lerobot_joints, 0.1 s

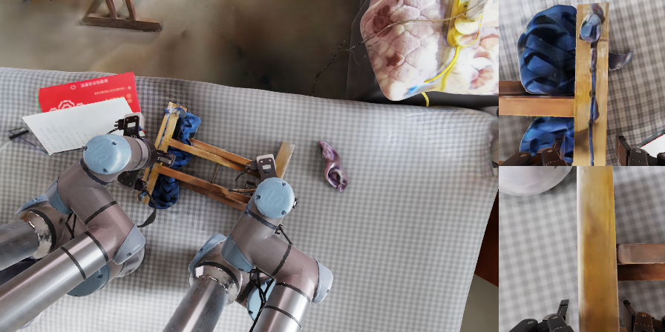R joints 66 -117 155 -123 -90 -11, 232 -191 42, -7 2 -100, 22 98 0, 58. L joints 47 -104 147 -134 -89 -30, 304 135 60, 4 0 -100, 21 98 0, 57. Camera 324 -178 995, -2 6 -100, 13 -99 -6
{"right_j1.pos": 65.5, "right_j2.pos": -117.2, "right_j3.pos": 155.1, "right_j4.pos": -123.4, "right_j5.pos": -90.4, "right_j6.pos": -11.2, "right_grip.pos": 66, "left_j1.pos": 46.7, "left_j2.pos": -104.4, "left_j3.pos": 147.5, "left_j4.pos": -134.0, "left_j5.pos": -88.9, "left_j6.pos": -30.2, "left_grip.pos": 66}

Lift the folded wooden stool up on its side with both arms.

{"right_j1.pos": 65.6, "right_j2.pos": -116.8, "right_j3.pos": 155.4, "right_j4.pos": -124.1, "right_j5.pos": -90.4, "right_j6.pos": -11.1, "right_grip.pos": 55, "left_j1.pos": 46.5, "left_j2.pos": -104.0, "left_j3.pos": 147.9, "left_j4.pos": -134.8, "left_j5.pos": -88.9, "left_j6.pos": -30.3, "left_grip.pos": 55}
